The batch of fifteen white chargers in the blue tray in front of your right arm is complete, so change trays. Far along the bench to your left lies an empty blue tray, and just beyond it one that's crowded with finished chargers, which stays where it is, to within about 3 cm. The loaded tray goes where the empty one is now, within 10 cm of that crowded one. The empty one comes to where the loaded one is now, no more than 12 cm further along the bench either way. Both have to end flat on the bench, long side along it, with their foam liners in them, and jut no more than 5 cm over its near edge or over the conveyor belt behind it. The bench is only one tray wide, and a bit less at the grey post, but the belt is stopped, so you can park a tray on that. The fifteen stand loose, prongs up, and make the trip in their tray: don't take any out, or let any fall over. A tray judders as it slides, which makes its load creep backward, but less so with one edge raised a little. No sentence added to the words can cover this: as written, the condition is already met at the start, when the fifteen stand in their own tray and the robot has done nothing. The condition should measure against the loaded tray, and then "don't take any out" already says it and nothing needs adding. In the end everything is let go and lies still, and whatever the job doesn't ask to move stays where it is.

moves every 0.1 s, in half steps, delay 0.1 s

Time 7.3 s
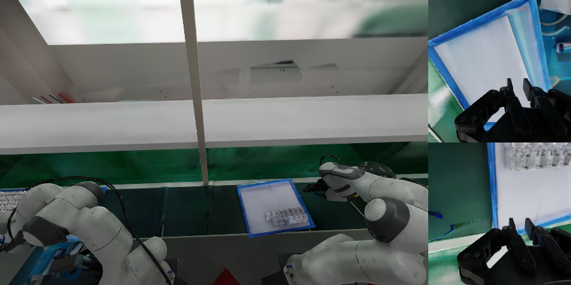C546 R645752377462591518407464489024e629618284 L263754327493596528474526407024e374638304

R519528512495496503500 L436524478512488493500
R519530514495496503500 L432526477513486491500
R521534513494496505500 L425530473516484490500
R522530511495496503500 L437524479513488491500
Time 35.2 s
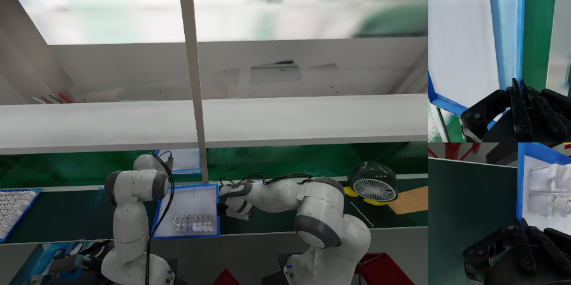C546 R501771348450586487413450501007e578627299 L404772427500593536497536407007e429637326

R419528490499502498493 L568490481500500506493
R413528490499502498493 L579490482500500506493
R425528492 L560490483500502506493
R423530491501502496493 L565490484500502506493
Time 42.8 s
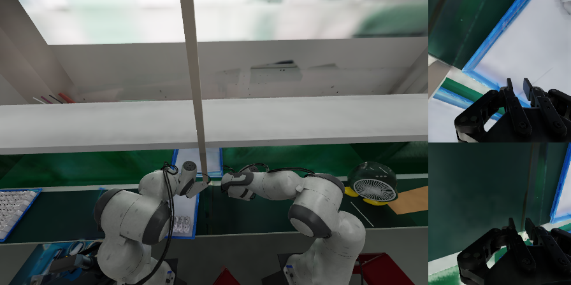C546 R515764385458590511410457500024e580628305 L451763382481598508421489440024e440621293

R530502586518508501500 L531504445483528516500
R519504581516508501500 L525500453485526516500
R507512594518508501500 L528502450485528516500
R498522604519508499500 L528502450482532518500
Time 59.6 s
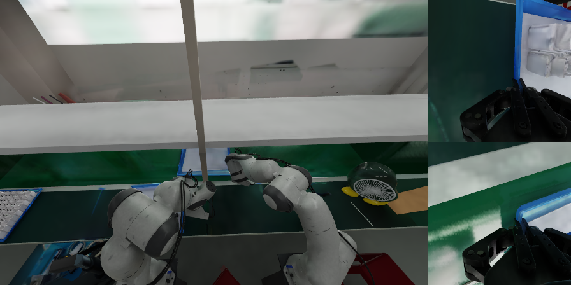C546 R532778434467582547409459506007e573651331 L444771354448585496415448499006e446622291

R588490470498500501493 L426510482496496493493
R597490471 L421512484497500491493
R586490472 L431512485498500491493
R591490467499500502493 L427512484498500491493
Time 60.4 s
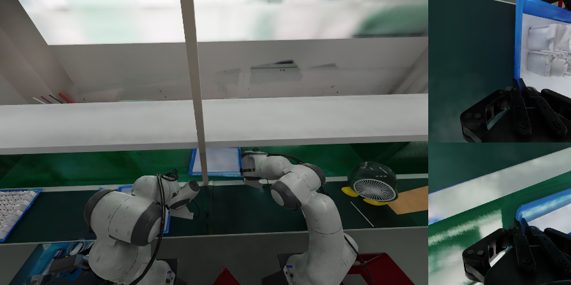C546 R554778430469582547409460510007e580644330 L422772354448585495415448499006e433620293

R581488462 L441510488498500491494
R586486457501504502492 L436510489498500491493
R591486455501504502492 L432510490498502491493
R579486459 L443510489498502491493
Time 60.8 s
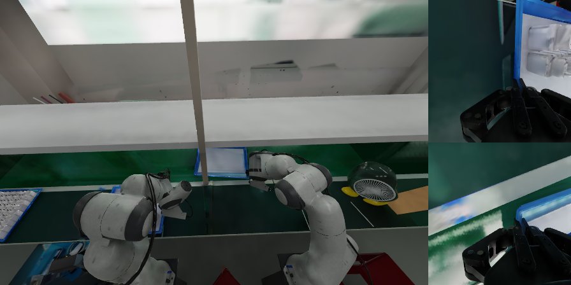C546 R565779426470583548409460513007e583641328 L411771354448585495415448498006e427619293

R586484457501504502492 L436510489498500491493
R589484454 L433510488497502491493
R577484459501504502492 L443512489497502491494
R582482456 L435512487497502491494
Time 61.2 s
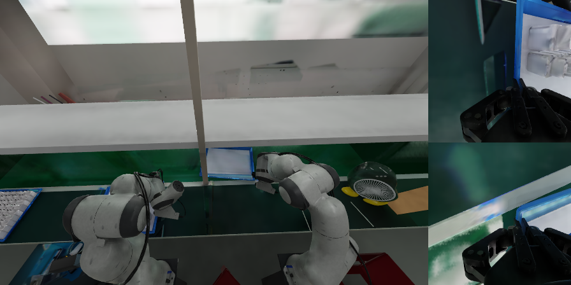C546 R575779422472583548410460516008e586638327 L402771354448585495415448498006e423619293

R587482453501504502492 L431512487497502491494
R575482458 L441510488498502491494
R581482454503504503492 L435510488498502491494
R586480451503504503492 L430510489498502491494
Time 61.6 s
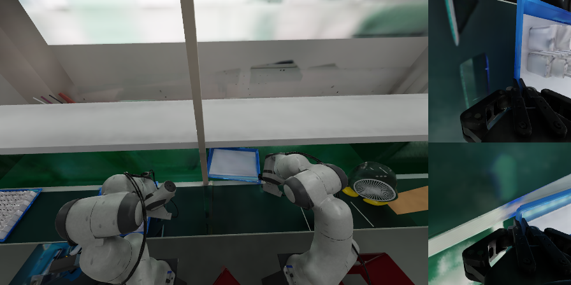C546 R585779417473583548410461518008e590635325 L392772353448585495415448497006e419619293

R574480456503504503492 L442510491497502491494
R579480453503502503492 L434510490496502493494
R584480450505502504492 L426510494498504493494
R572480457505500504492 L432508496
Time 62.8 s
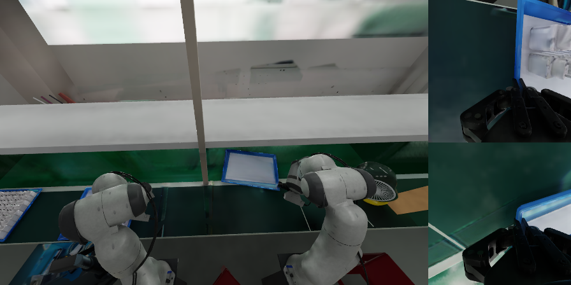C546 R617778401475583549411460521007e604629320 L362772350451587493413451498006e420620299

R560480447505490504493 L424506508
R564482442505490504493 L420506509
R565482436505488504493 L415506510
R555482442503488503493 L428506511
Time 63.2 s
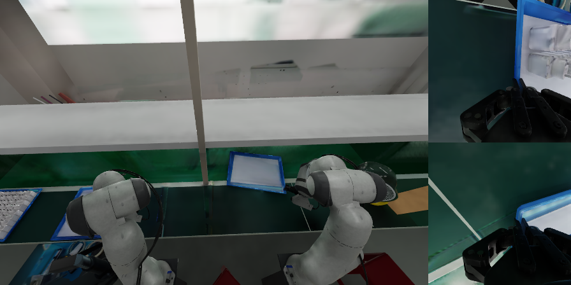C546 R628778393473583548410460519007e609627318 L350772350451587493413451498006e420623304

R557482436503488503493 L420506509
R557480430505486504493 L415508510
R544480438505488504493 L426508511
R546480430506486502493 L417508510
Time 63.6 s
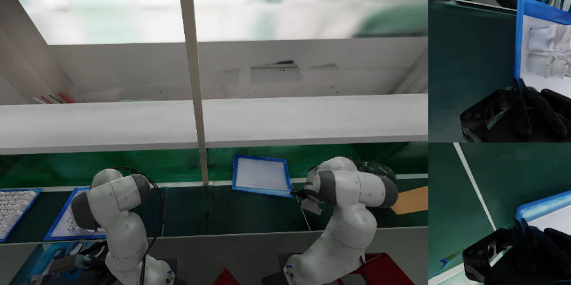C546 R637778385472584547410460516007e614625316 L339772349451587493413450498006e418625309

R545482426506484502493 L413508511
R537482434505486504493 L426510511
R539482426507484504493 L419510511
R541482420507482504493 L415510512
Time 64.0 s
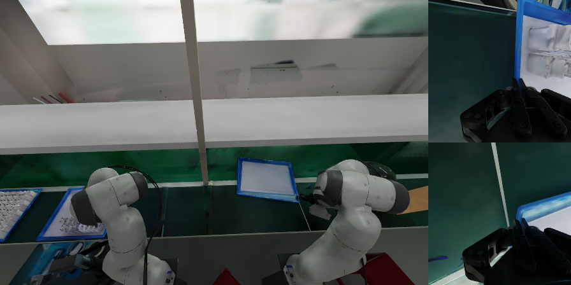C546 R644778378470584545409460513007e618624313 L330772349450587492413450499006e414627312

R532482430508482502493 L427510513
R531482424508482502493 L419510511
R529484419508480502493 L415510512
R520484429508482502493 L425512513505504497494
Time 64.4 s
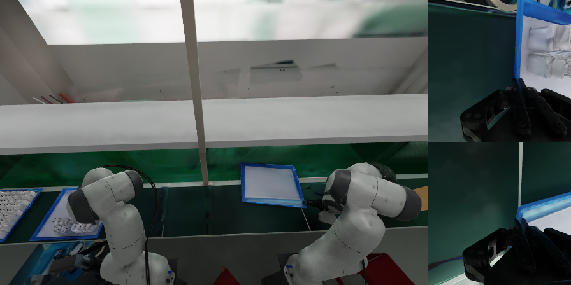C546 R652778367467584543409460508007e622623310 L318772348451586491413450499006e408629315

R521484423507482504493 L419512513505504497494
R521484418507480504493 L415512512505504497494
R517484430507482504493 L427512513505504497494
R519484424508482502493 L419512513505504497494
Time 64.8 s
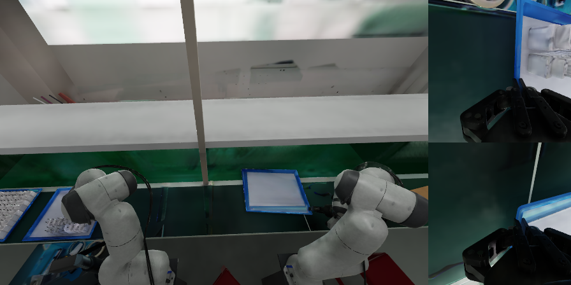C546 R657778356464584541408460502007e626622307 L308771348451587491413450499006e401631316

R519484422508480502493 L416512514505504497494
R514484433508482502493 L427514513505504497494
R513484435507484504493 L434516511
R511484443507486504493 L447520511
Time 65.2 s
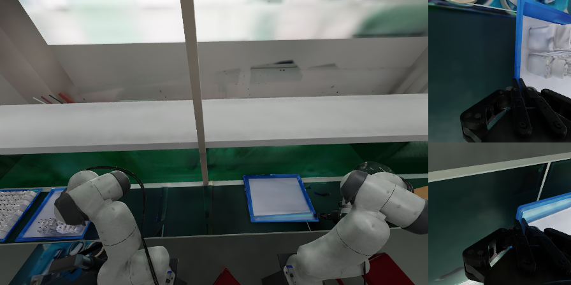C546 R662778346462584539408460497007e629622305 L298771348451587492413450499006e395634315

R507486448507486504493 L456522514
R504486459509488505493 L469522513
R500492466507490504493 L479530513506502495494
R499498470507490504493 L488534511506502494494
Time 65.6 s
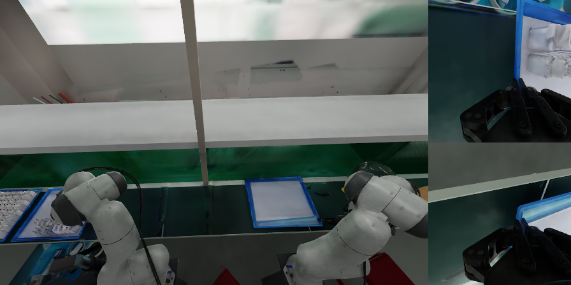C546 R664777341461584538409460495007e630622303 L294772347451587492413450499006e392635316

R499502470505490504493 L493538508504502493494
R500502473506490502493 L494536506504502493494
R499506477506492502493 L492536506504502495494
R499510483506494502493 L494536505506502495493
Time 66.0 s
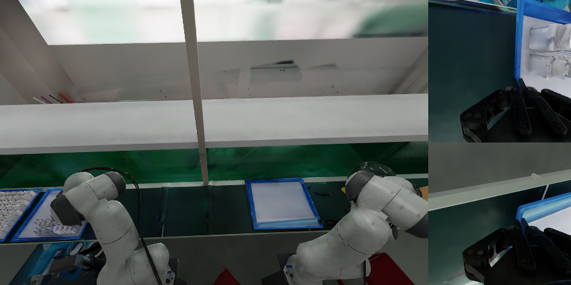C546 R665778338460583539409459495007e631623304 L293775348453588491412452499006e390637316

R498514487506496502493 L494536505506502494493
R498516491506496502493 L494536505506500494493
R498512493504494501493 L494532505506500494493
R497506495504494501493 L494526505507502496493
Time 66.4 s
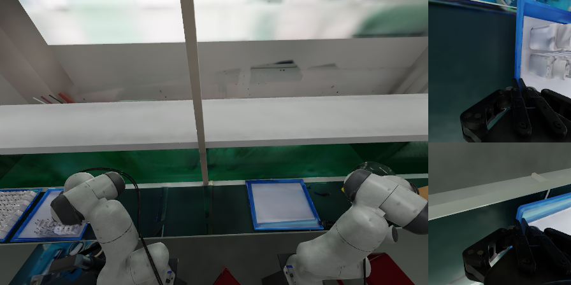C546 R665780337460583540409458496007e632623306 L293778347454588491412453499006e388638317

R499504498504494501493 L494522506507502496493
R499504498504494501493 L494518506507502496493
R499504498504494501493 L494518506507502496493
R499504498504494501493 L496518507507502496493
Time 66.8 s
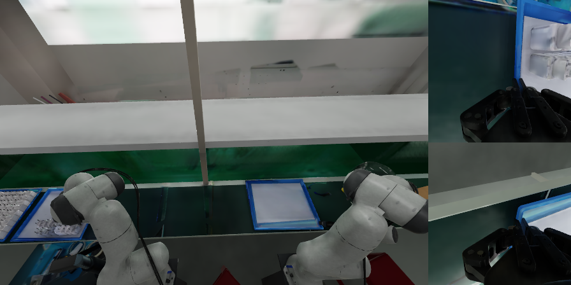C546 R665780337460582540409458495007e632624307 L293778347454588491411454499006e388638317

R499504498502494501493 L496516507507502498493
R499504498502494499493 L496512505
R499504498 L496506505
R499504498 L497504503
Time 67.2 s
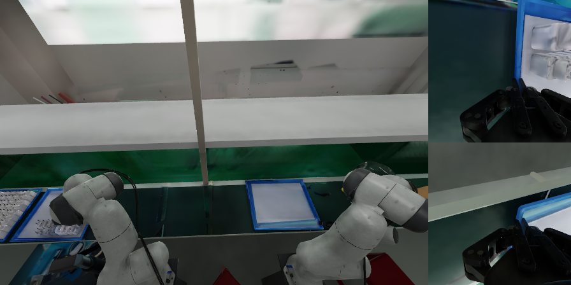C546 R665780337459582541410458494007e633624307 L293780347455589494411455498006e386639317

R499504498 L499504504
R499504498 L499504504
R499504498501494498528 L499504504500498500521
R499504498501494498528 L499504504500498500521
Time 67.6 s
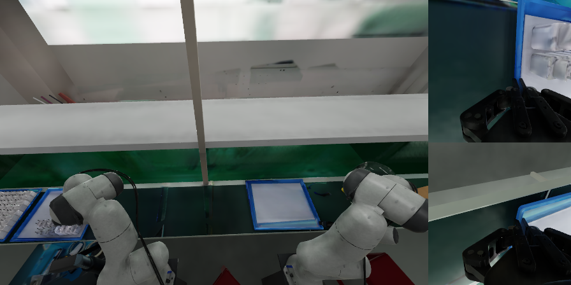C546 R665780337459582541410458494008e633624308 L293780348455589494411455498006e386639317

R499504498500496500527 L499504504500500500521
R501502498499500502517 L506508502500500500513
R502500501499502502508 L512512502
R502498501 L517514499
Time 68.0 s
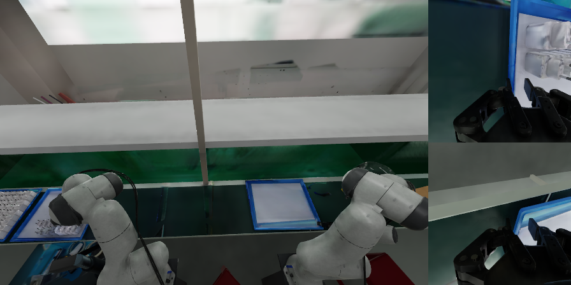C546 R664781337458582539410458491035e633625309 L291779348454589494411454498028e386639317

R502496501 L517512499
R499496502 L515508500
R499496502 L511504499
R499496502 L509500497
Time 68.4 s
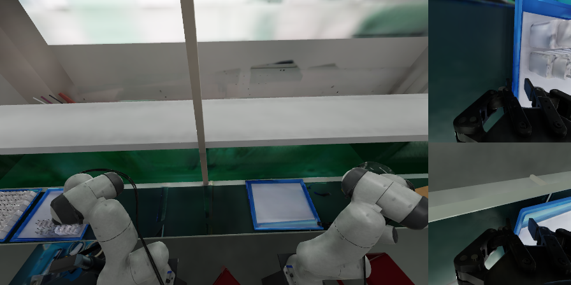C546 R664781337458582540410458491035e633625309 L292780348454589494411454499028e386640318

R499496502 L506498495
R499496502 L504498493
R506486495 L510484495
R511474491 L516472496
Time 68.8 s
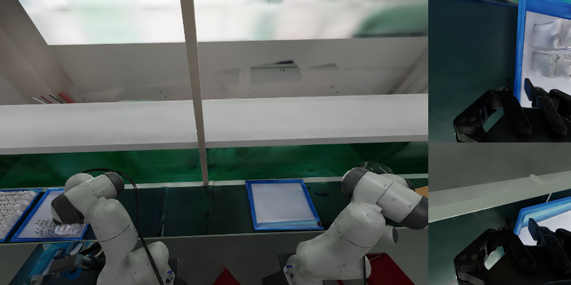C546 R665781337458582540410458492035e633625309 L293781348455589494411455498028e386640318

R529450488 L529442500
R544430486 L543414505
R550428501 L546406501
R544438513 L545410495
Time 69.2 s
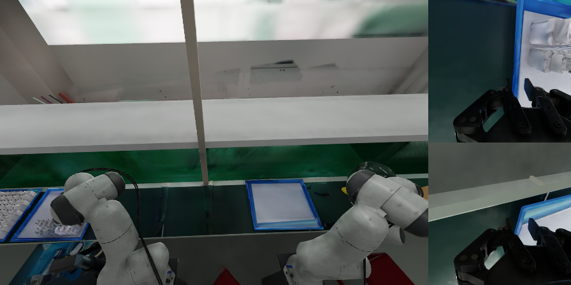C546 R669776334458582538410458493035e633623304 L295775350454589495411454497028e389637316

R532452518 L539426489
R523468515 L531442487495500496500
R518476510 L524454484494502498500
R511484503 L517464484492504498500
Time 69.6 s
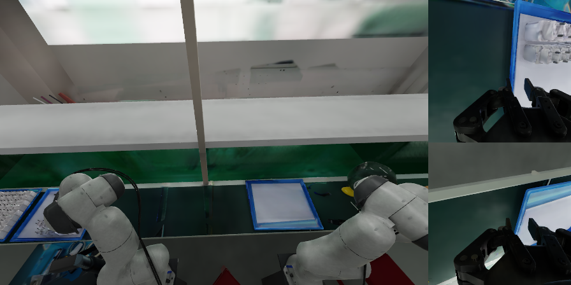C546 R676769337459582541409458493035e633621297 L300765351455589496411454495028e395629308

R510486501 L516468488492504498500
R510486501 L514468490492504500500
R512486502 L513468491494504500500
R513486500 L513468491494504500500
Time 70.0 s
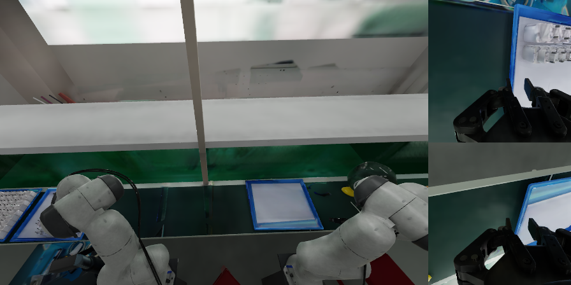C546 R678768339459581541409458493035e633621296 L301763351455589496411455495028e396627305

R511486499 L512468489494504500500
R507490496 L508472488494504500500
R504494495 L506476487494504500500
R500496494 L504482487494504500500
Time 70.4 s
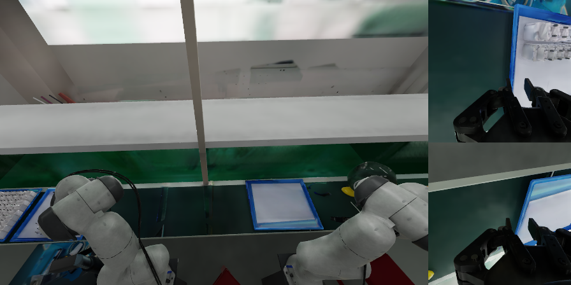C546 R679766339459581542409459493035e633621296 L303761352455589496411455495028e397626304

R498496493 L502484486492504500500
R498498493 L500484485492504500500
R498498493 L500484487492504500500
R497498495 L500484492494502500500
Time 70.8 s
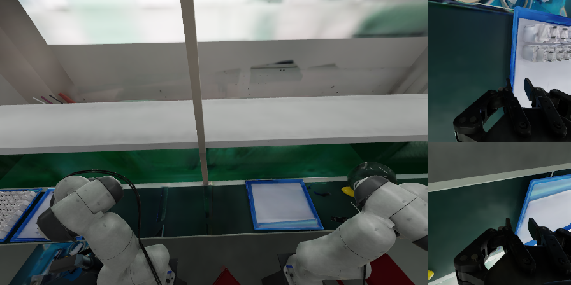C546 R679766339459582541410458492035e633621296 L303760350455589495411455496028e398626303

L501488496
L502494499
hold
L502504501
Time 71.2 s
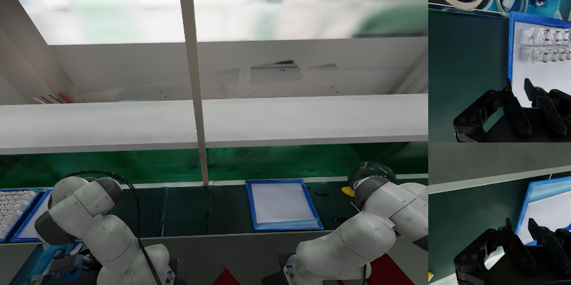C546 R679766338458582540410458492035e633621296 L303758350455589493411455498028e398625301

L501506502
L499504502
hold
L498504499
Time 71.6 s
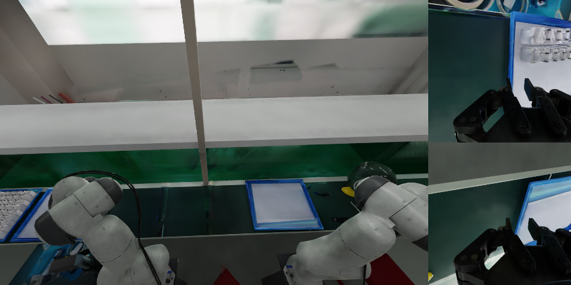C546 R679766338458582540410458492035e633621296 L303758350455589493411455498028e398625301

L498502499
L498502499
L496502499
L498502501
L498502501
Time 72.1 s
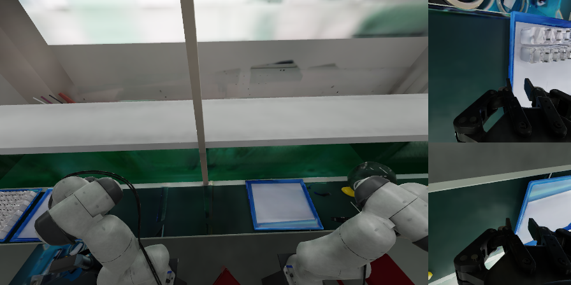C546 R679766339458582540410458492035e633620296 L303758350455589493411455498028e398625301

L498502501
L498502501
L498502501
hold
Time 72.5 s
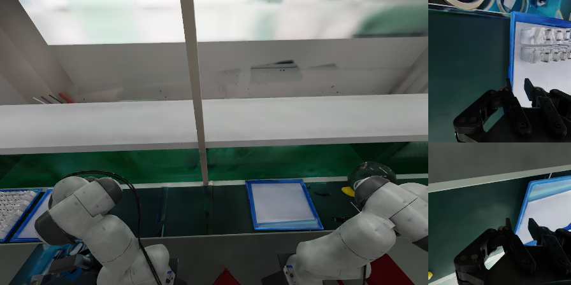C546 R679766339458582540410458492035e633620296 L303758350455589493411455498028e398625301

hold
hold
hold
hold
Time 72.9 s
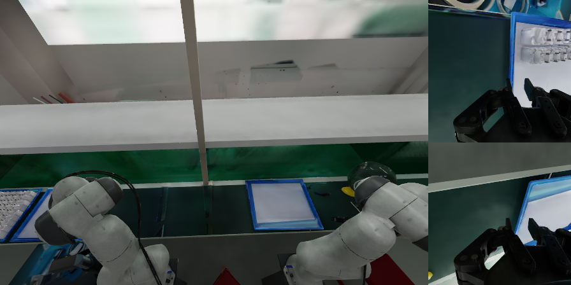C546 R679766339458582540410458492035e633620296 L303759350456589493411455498028e398625301

hold
hold
hold
hold
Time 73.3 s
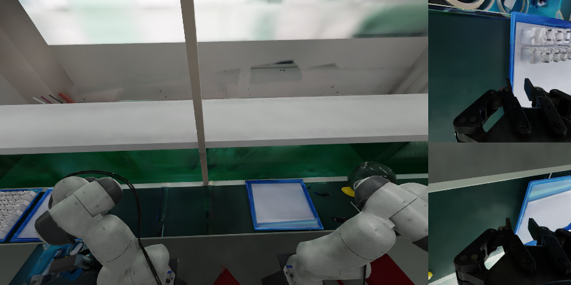C546 R679766339458582540410458492035e633620296 L303759350456589493411455498028e398625301

done
